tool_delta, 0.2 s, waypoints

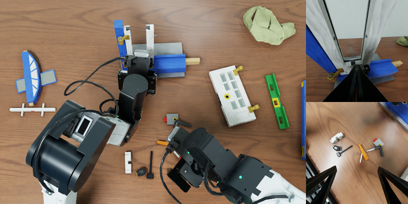R 74 802 146, -41 85 33, 62 0 78, 91. L -31 810 418, 14 31 94, 99 -1 -15, 0. Camera 901, 0 94 34, 100 0 0

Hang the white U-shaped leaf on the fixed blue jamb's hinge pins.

R500500500 L493499480501498500500
